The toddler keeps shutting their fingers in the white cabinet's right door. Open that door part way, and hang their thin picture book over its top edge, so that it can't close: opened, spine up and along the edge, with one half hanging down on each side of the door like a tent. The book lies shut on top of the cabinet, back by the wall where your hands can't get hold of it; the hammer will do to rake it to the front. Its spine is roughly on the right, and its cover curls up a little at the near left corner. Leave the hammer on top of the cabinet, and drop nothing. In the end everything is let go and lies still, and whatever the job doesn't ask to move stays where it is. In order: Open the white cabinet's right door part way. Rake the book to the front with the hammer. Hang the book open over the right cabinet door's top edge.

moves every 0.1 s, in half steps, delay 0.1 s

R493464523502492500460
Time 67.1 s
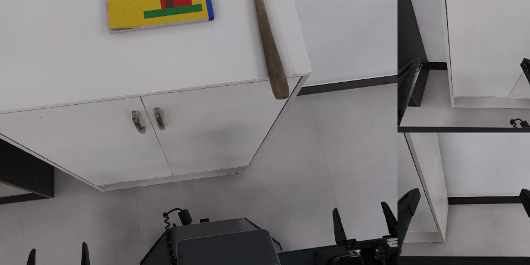C572 R593700272488510599599502512106 L427703251487515598599495513106

R488430549502486500460
R468420566498480500460
R447428570496476500460
R445438572494486497471
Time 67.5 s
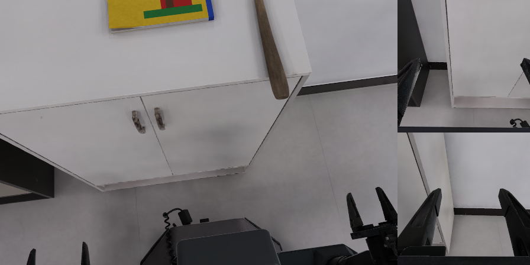C572 R590687280481506598598503519053 L427703251487515598599495513106

R439442571494488497487
R412452558494478497500
R417460550496484498500
R428474541497488496500
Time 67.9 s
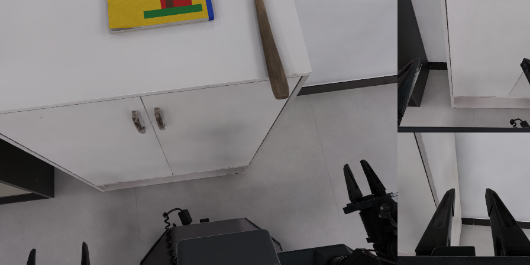C572 R581675292475506597597504524032 L427703251487515598599495513106

R431474538497492496500
R429474535497494496500
R426476531498492498500
R424480529499494496500
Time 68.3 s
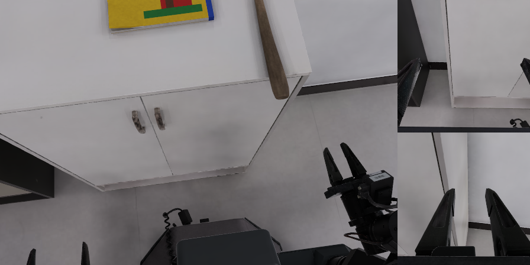C572 R571670298473507596596504527032 L427703251487515598599495513106

R422484527499496496500
R418484524499494496500
R417490520499494496500
R417490518499496496500
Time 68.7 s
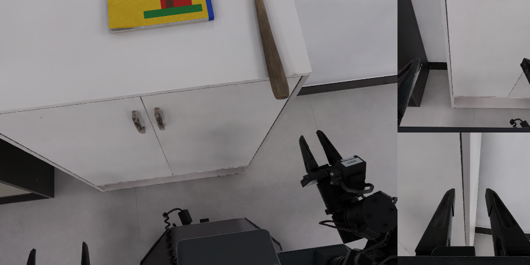C572 R556665304470508595595504530032 L427703251487515598599495513106

R418494514499494496500
R416496512500494496500
R414498509
R414502507
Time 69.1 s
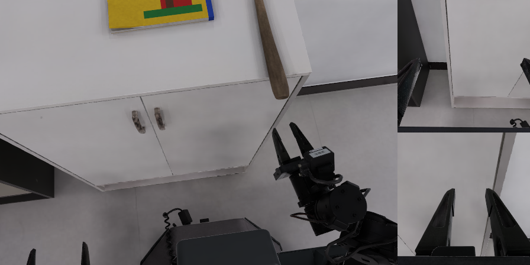C572 R542662306469507595595503531032 L427703251487515598599495513106

R413506503
R413508501499496496500
R413508499499496496500
R414512497
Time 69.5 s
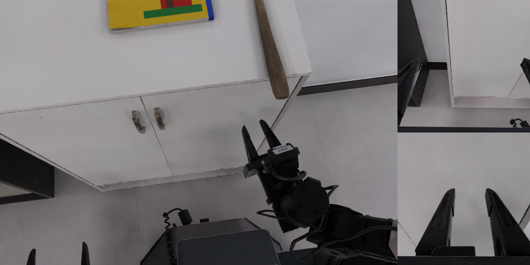C572 R528662307468508594595503532032 L427703251487515598599495513106

R414516493
R414518491499498494500
R415520489499498494500
R415522489
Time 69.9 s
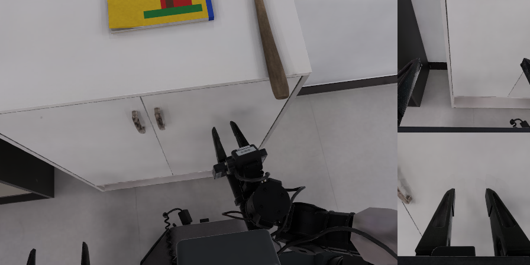C572 R514663307468508594595503532032 L427703251487515598599495513106

R417526488501498494500
R419528486501498494500
R420530482
R426530483
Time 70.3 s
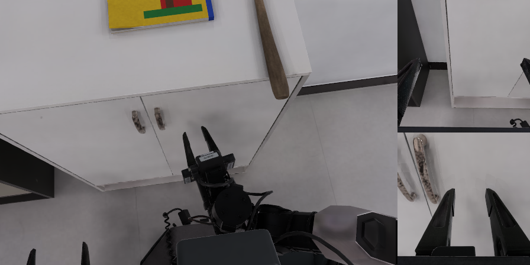C572 R500666305468509594595501532032 L427703251487515598599495513106

R447524487
R459516503
R466506514
R469502518
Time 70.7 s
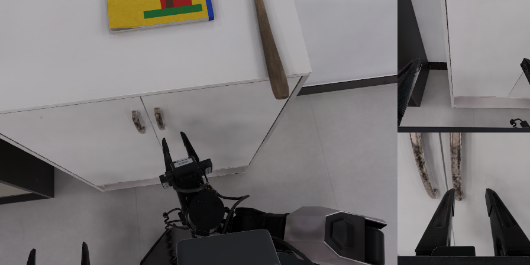C572 R490669304467509594594501533032 L427703251487515598599495513106

R476506517
R484506512
R488504513
R492504515
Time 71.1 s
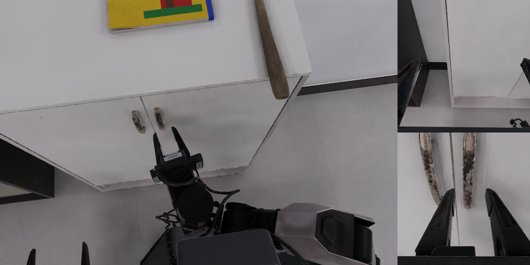C572 R486669306467509594594501533032 L427703251487515598599495513106

R494504517
R494504515
R492502515
R495502511
